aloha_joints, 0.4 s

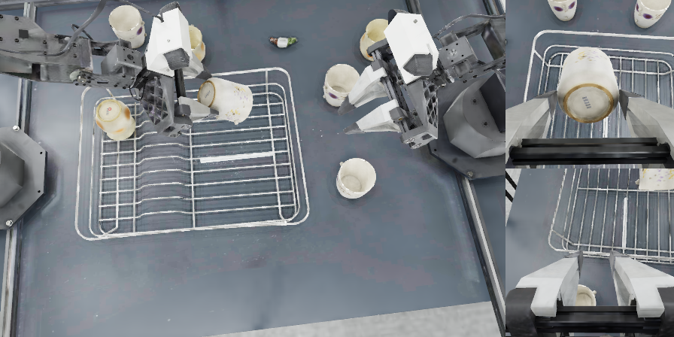R joints 7 -42 53 -2 26 7, -42 -168 231, -11 77 -63, 99 10 -6, 27. L joints 5 -9 33 1 19 2, 40 38 194, 5 -72 -69, -100 -7 -1, 61. Camera -298 -9 794, 33 -2 -94, -11 -99 -2
[0.090, -0.157, 0.581, 0.015, 0.339, 0.033, 0.98, 0.119, -0.737, 0.932, -0.039, 0.461, 0.122, 0.43]

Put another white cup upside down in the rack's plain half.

[0.097, 0.015, 0.343, 0.031, 0.750, 0.030, 0.34, 0.276, -0.617, 0.757, -0.040, 0.838, 0.183, 0.43]
